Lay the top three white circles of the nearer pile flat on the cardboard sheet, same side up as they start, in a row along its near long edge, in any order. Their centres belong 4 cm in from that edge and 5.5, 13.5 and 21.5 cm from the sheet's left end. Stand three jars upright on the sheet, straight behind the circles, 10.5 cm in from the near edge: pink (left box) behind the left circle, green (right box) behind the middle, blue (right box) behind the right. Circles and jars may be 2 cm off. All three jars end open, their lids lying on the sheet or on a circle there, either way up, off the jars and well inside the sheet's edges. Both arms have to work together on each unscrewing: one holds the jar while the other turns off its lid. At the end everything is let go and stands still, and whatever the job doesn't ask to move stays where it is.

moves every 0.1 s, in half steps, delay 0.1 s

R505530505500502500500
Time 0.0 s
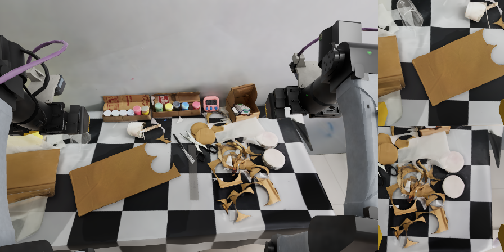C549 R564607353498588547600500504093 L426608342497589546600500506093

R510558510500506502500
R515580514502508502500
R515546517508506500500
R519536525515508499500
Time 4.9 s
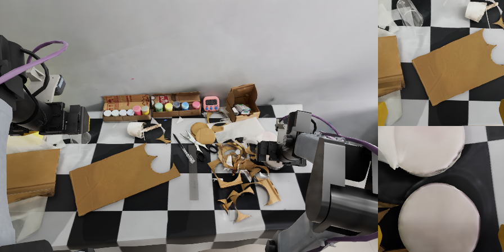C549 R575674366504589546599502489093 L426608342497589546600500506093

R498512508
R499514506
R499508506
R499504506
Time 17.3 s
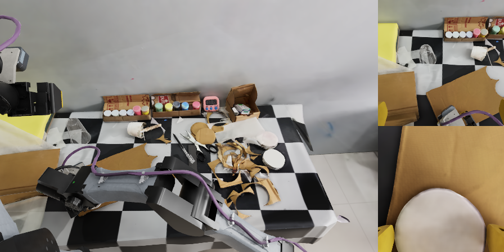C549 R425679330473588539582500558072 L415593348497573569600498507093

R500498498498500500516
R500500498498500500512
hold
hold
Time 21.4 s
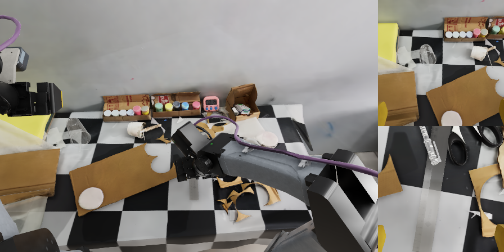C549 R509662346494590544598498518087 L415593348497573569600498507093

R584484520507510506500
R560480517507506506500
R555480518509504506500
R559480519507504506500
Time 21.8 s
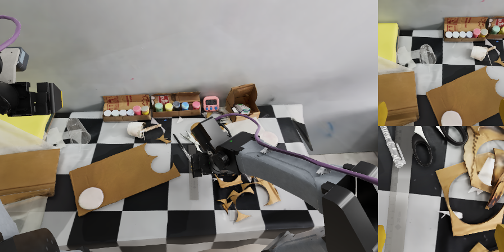C549 R520662348496590544599498512087 L415593348497573569600498507093

R579484521507508506500
R559480519509506504500
R556482516507504504505
R560484517507504504505
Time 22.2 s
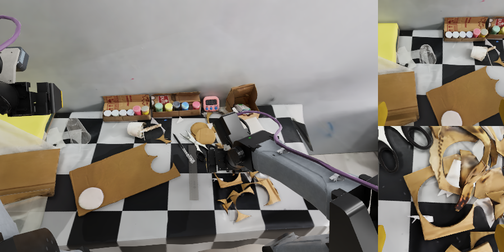C549 R531661350498590544600499506088 L415593348497573569600498507093

R577484521509506504500
R558484515509504504500
R553480518509502504500
R559480521511502504500
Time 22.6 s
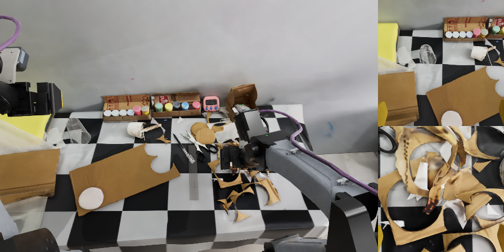C549 R543662352501590543600499500092 L415593348497573569600498507093

R577480525512506503500
R557480520512504503500
R553482522512500503500
R560486525512502503500
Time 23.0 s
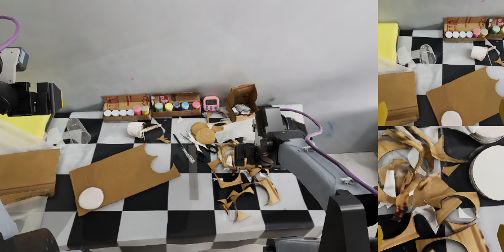C549 R554662354503590543600500494092 L415593348497573569600498507093

R577488531512506503500
R558490527510502500500
R545498530510498500500
R538498535512496501500
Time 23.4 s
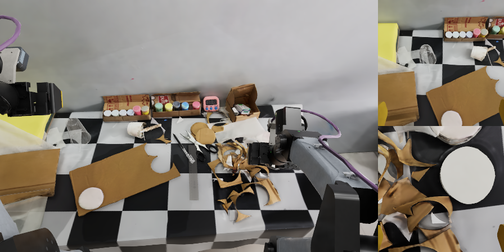C549 R564663355505591542599500489092 L415593348497573569600498507093

R543502538514498501500
R543500536515500499500
R526492532515498499500
R518494529513496499500
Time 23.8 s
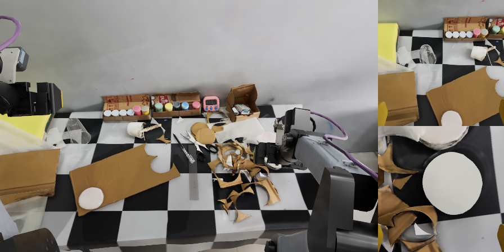C549 R570666357505591542599501488092 L415593348497573569600498507093

R515496526512496501500
R517500524510498500500
R516500522510498500500
R514500521510498500500
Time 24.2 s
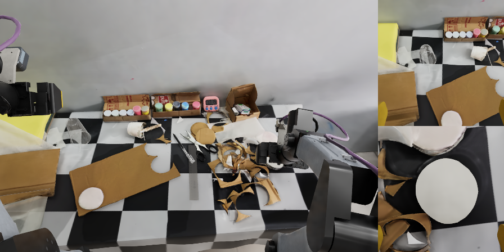C549 R572668359504590543599501489092 L415593348497573569600498507093

R514502519510498500500
R516504520510500500500
R513502515508500500500
R508498512508498500500
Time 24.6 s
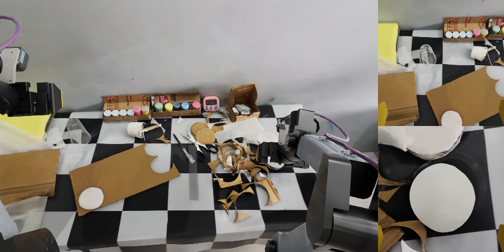C549 R574669361504590544599501489092 L415593348497573569600498507093

R506494510508498500500
R506492510508498500500
R505494507508500500500
R505494507508500500500
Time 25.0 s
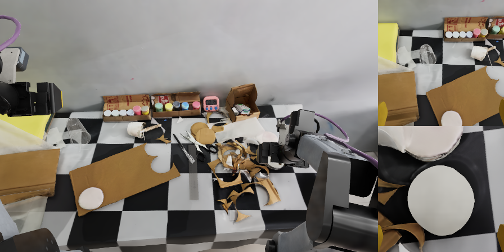C549 R574670361504590544599501490092 L415593348497573569600498507093

R503494507506500499500
R503490507
R503490507
R501492504
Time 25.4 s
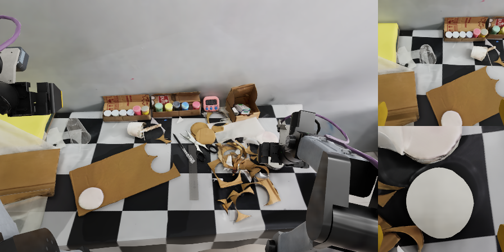C549 R574670362504589546599501490092 L415593348497573569600498507093

R502492502
R500494502
R500494502
R500494502
R500494502
R500494502
R500496500
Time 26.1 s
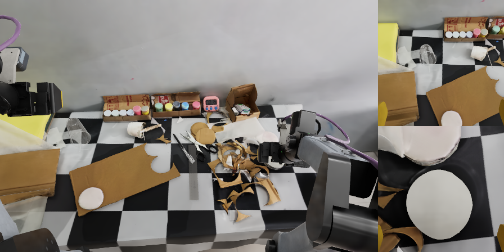C549 R574669362504588546599501490092 L415593348497573569600498507093

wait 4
R500512510
R498522520
R498530526
R500530520
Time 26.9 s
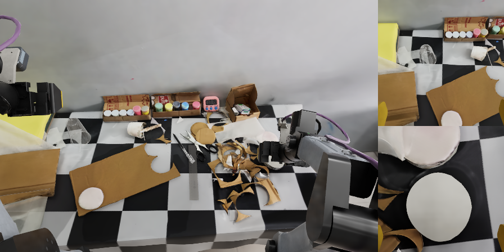C549 R575670363504588547599501490092 L415593348497573569600498507093

R500526520
R499522522
R498526520
R497524516
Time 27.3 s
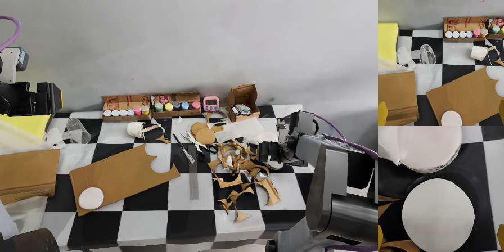C549 R575673365504588547599501490092 L415593348497573569600498507093

R499520516
R499522516
R499526514
R497528512
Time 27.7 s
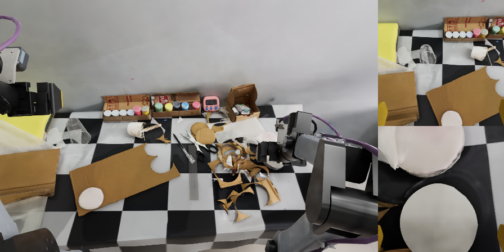C549 R575674366504588547600501490092 L415593348497573569600498507093

R498522510
R496518507
R495518505
R495518503
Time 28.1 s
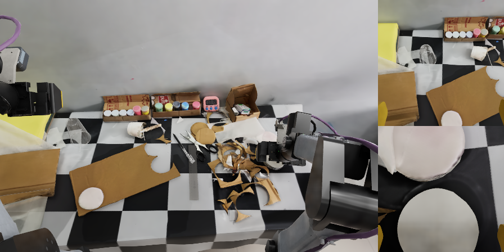C549 R575675367504588548600501490092 L415593348497573569600498507093

R496518501
R496518501
R496516501
R500510502
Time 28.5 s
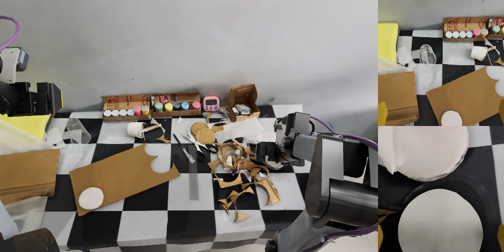C549 R575677367504588547600501490092 L415593348497573569600498507093

R502504500
hold
hold
hold
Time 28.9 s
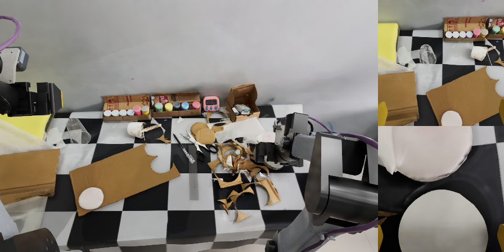C549 R574677368503588547599502490092 L415593348497573569600498507093

R502500498500500500470
R502500498500500500470
R502500498500500500484
R502500498500500500492
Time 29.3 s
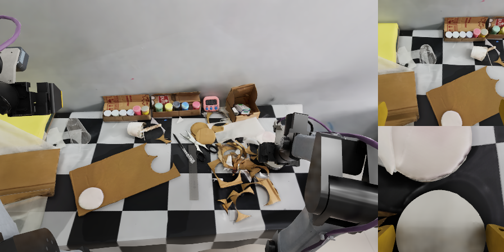C549 R574677368503588547599502490071 L415593348497573569600498507093

R502500498500500500492
R500500498500498500492
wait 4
R498482500
R498464500
R492426498
R486390499500496500490
R460390495502490500490
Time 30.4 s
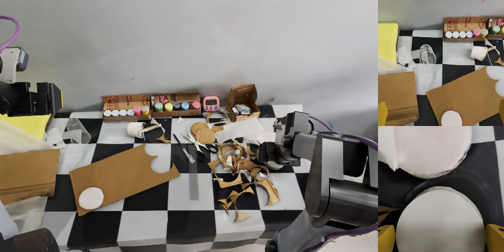C549 R574674367503589546599502490071 L415593348497573569600498507093

R432418483500484500490
R413460465491480502490
R411486458487480501490
R417492460492484500490
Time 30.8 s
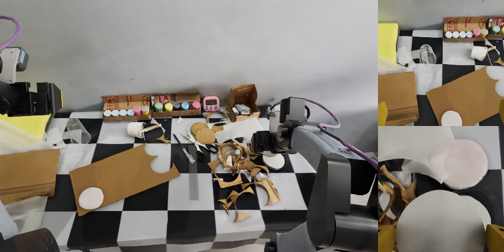C549 R564662368498587550600501501071 L415593348497573569600498507093

R418494462494484501490
R419502460494484501490
R421506460492486500490
R421508458492486498490
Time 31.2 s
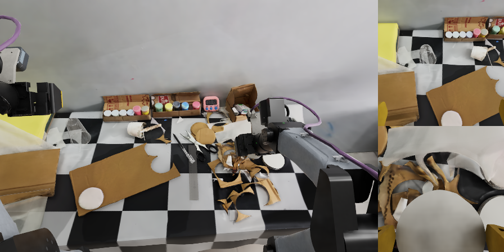C549 R549660365491587549599502515071 L415593348497573569600498507093

R423504461494486499490
R424504461496486499490
R426502464496488499490
R426504466496488499490
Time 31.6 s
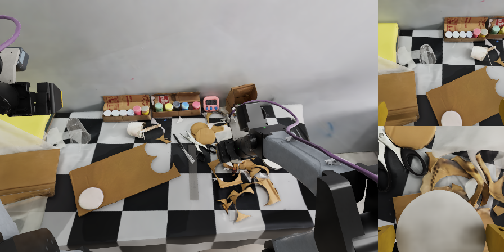C549 R535661361485587546596502528071 L415593348497573569600498507093

R425502468497488497490
R426502472497488497490
R425504476497488497490
R425502480498486498490
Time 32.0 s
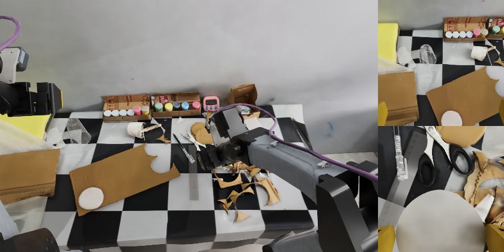C549 R521662355480588543592502539071 L415593348497573569600498507093

R421496487500486498490
R415486494504486501490
R411484497503486503490
R411484497503486503490
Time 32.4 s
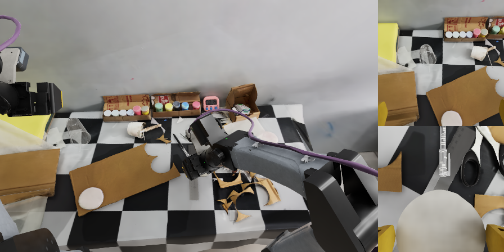C549 R508664350476589538586501550071 L415593348497573569600498507093

R411486497505486503490
R409486497505486503490
R409486497505486503490
R406484498505486503490
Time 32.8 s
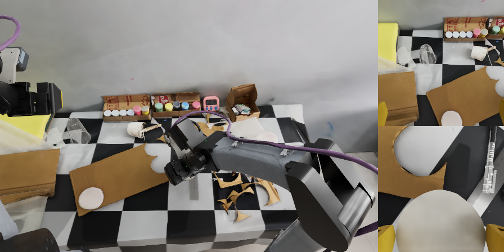C549 R495665347472590534580502560071 L415593348497573569600498507093

R404484498505486503490
R405486496505484503490
R405488494505484503490
R406490492503484503490
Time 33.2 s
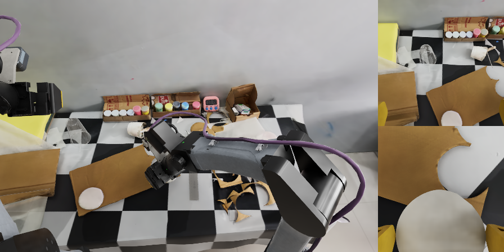C549 R480665345468589531572502569071 L415593348497573569600498507093

R406490492503482503490
R404490492503482503490
R407492486502480500490
R407494484502478500490
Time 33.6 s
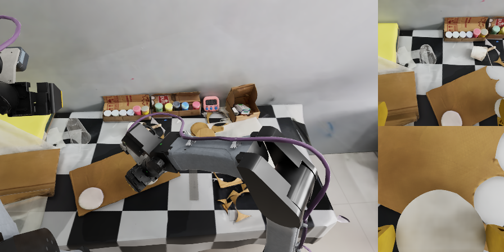C549 R466665343463588529565502576071 L415593348497573569600498507093

R410506479500476498490
R417518476499476496490
R423526475497478495490
R447522478495482495490
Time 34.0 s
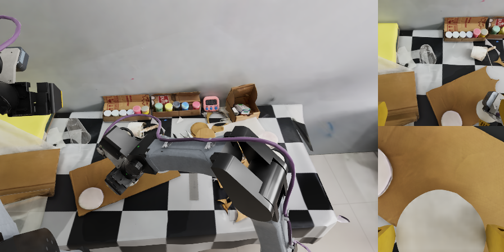C549 R451666341459587528557500582071 L415593348497573569600498507093

R467528483495488497490
R480532488497490497490
R482536490497492497490
R478534489498492500490
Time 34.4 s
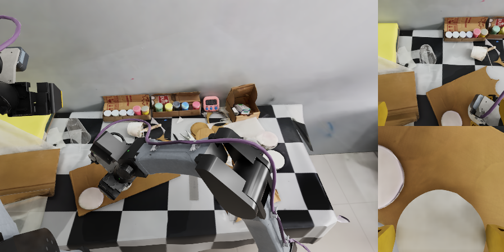C549 R447671340460588524552500585071 L415593348497573569600498507093

R480530490498494500490
R481524492
R485524493
R489522494
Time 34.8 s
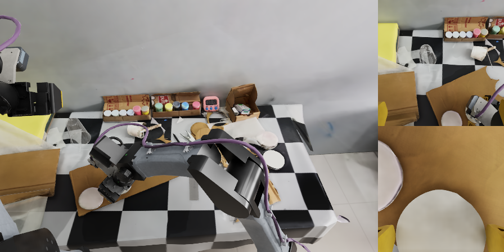C549 R446674339460589524551500586071 L415593348497573569600498507093

R491526492
R494530490
R496534489
R499532487
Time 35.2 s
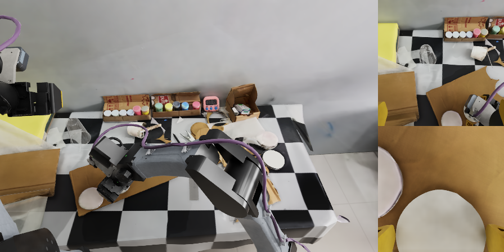C549 R444675340459588525551500586071 L415593348497573569600498507093

R501528488
R499522487
R499522487
R501522488
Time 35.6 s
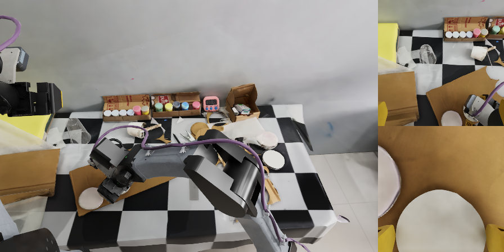C549 R444676340459588525551500586071 L415593348497573569600498507093

R501522488
R501520488
R500514492
R499504496
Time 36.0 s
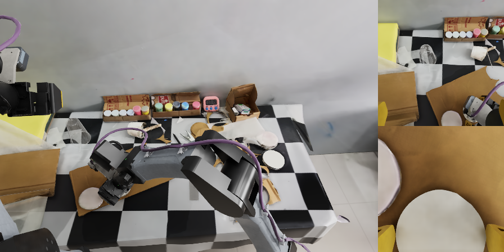C549 R445679339460589523550500586071 L415593348497573569600498507093

hold
hold
hold
R502498500502500502517
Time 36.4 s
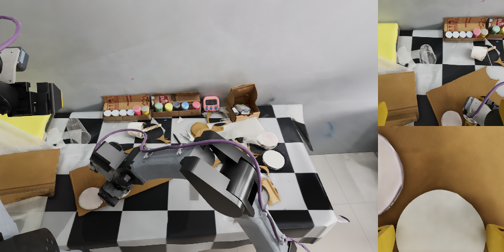C549 R444679338460589522550501587071 L415593348497573569600498507093

R502498502502500502517
R502498500500500500513
R500494500
R500494500
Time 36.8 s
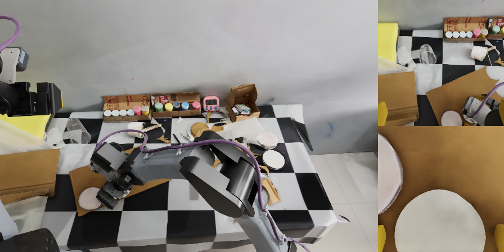C549 R444680338459588523550501587086 L415593348497573569600498507093

R500494500
R500480500
R500466500
R500442500
R500416502
R523390509501508504500
R548372516503514507500
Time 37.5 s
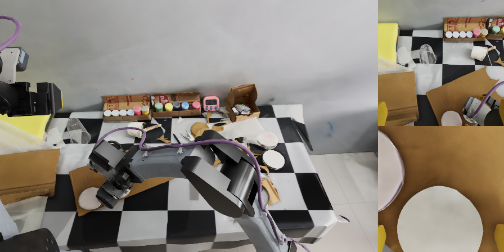C549 R445677338462590521550501587087 L415593348497573569600498507093

R576390518503522505500
R593424522503528505500
R612470522498532498500
R588496517497528495500
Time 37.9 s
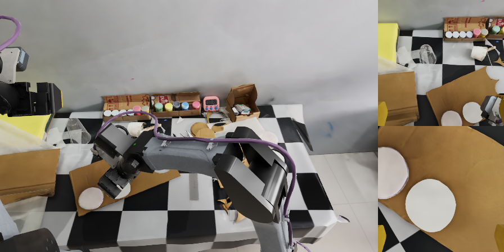C549 R453662339458587525554502584087 L415593348497573569600498507093

R584494520501528496500
R585482522504530501500
R598474527506534501500
R573468532507530504500
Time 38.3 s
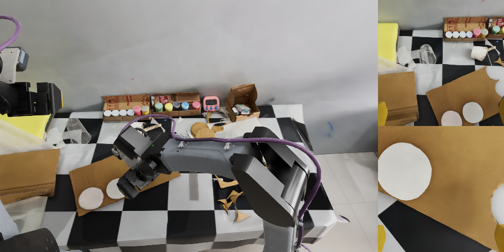C549 R466665339465590525562502578087 L415593348497573569600498507093

R571468534509530506500
R578478529507530504500
R596482527505534503500
R571476530507528504500
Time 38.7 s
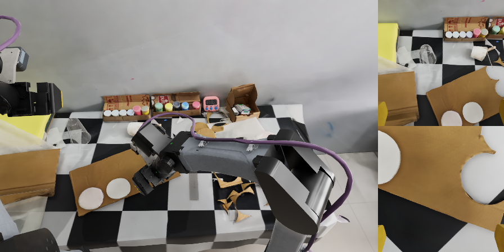C549 R477664341468590529571502571087 L415593348497573569600498507093

R571474530509528504500
R576478527509528504500
R597484525508534502500
R574480526510528502500
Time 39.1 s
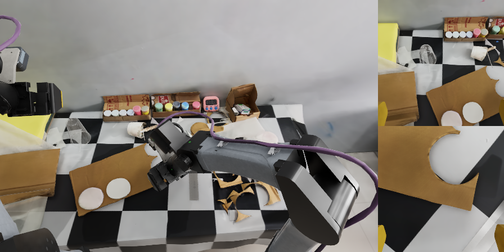C549 R488663343471590532578502563087 L415593348497573569600498507093

R572478526510528502500
R578482525508528502500
R599486525506534501500
R577484523508528502500
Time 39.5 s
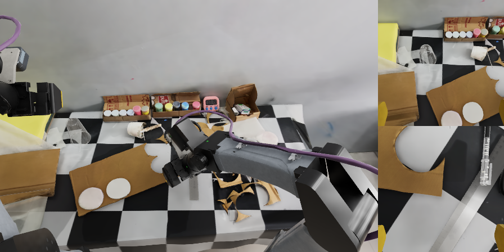C549 R499662346475590536584502554087 L415593348497573569600498507093

R576486518506526501500
R581488515504526499500
R599490517504530499500
R577490513504524499500
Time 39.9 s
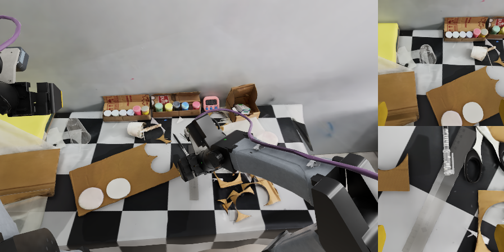C549 R510662349478589541590502543087 L415593348497573569600498507093

R576492506502522498500
R583494506501522496500
R601496507501526496500
R575494502500520498500
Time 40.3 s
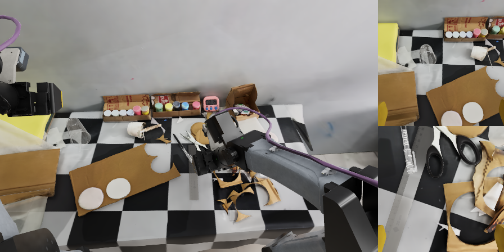C549 R522661352484588544595502531087 L415593348497573569600498507093

R572496499500516498505
R576498500498518498505
R594498502498522498500
R572496499498518498500
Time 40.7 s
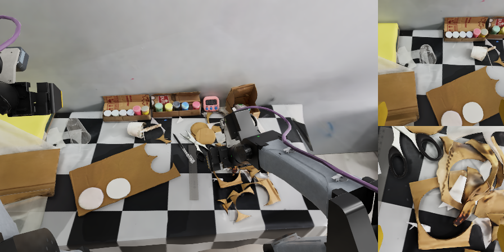C549 R534661355489588546598501520091 L415593348497573569600498507093

R568496496500516500500
R572498497500516500500
R590498501500520500500
R567496500500516500500
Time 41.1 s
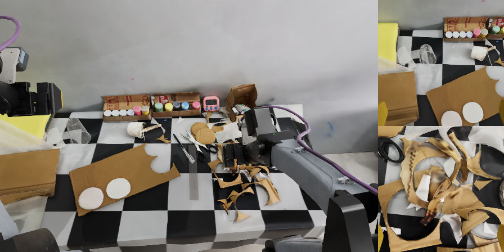C549 R546661356495588547600501509091 L415593348497573569600498507093

R563498501500514500500
R567500504500514500500
R584502508500520500500
R564502508500514500500
